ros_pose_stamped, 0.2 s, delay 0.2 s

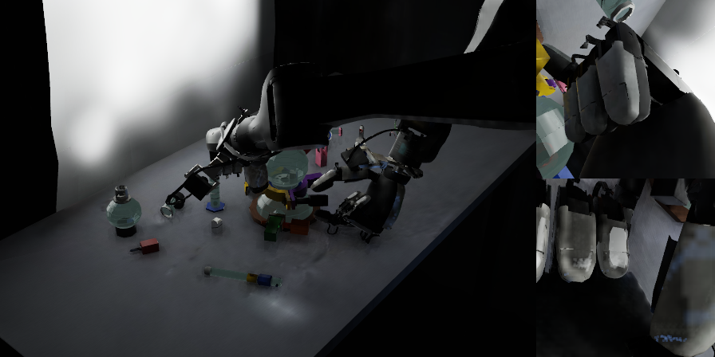R 369 74 61, 93 26 -27, 34 -27 90, 31, tips 44 102 68, 46 45 74, 27 74 5, 40 74 -9, 51 73 -27. L 494 113 57, -34 -60 -72, 86 -51 2, 16, tips 36 -94 67, 35 -50 69, 12 -75 5, 24 -76 -10, 38 -77 -26. Camera -248 942 737, 56 -66 -51, -76 -65 0
right_pose: {position: {x: 0.3687, y: 0.0742, z: 0.0613}, orientation: {x: 0.585, y: 0.539, z: 0.540, w: 0.274}}
right_gripper: {position: 0.0305}
right_thumb: {thumb_x: 0.0438, thumb_y: 0.1017, thumb_z: 0.0683}
right_index: {index_x: 0.0456, index_y: 0.0452, index_z: 0.0739}
right_middle: {middle_x: 0.0268, middle_y: 0.0744, middle_z: 0.0045}
right_ring: {ring_x: 0.0403, ring_y: 0.0743, ring_z: -0.0088}
right_little: {little_x: 0.0513, little_y: 0.0729, little_z: -0.0271}
left_pose: {position: {x: 0.4944, y: 0.1132, z: 0.0566}, orientation: {x: 0.807, y: 0.457, z: -0.321, w: 0.192}}
left_gripper: {position: 0.0161}
left_thumb: {thumb_x: 0.0364, thumb_y: -0.0935, thumb_z: 0.0670}
left_index: {index_x: 0.0347, index_y: -0.0503, index_z: 0.0689}
left_middle: {middle_x: 0.0123, middle_y: -0.0746, middle_z: 0.0049}
left_ring: {ring_x: 0.0242, ring_y: -0.0764, ring_z: -0.0097}
left_little: {little_x: 0.0379, little_y: -0.0775, little_z: -0.0258}

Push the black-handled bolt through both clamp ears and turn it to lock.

right_pose: {position: {x: 0.3702, y: 0.0708, z: 0.0592}, orientation: {x: 0.589, y: 0.538, z: 0.536, w: 0.278}}
right_gripper: {position: 0.0379}
right_ring: {ring_x: 0.0403, ring_y: 0.0743, ring_z: -0.0089}
left_pose: {position: {x: 0.4951, y: 0.1150, z: 0.0558}, orientation: {x: 0.807, y: 0.454, z: -0.323, w: 0.194}}
left_gripper: {position: 0.0000}
left_thumb: {thumb_x: 0.0358, thumb_y: -0.0939, thumb_z: 0.0675}
left_index: {index_x: 0.0347, index_y: -0.0505, index_z: 0.0689}
left_little: {little_x: 0.0379, little_y: -0.0774, little_z: -0.0259}
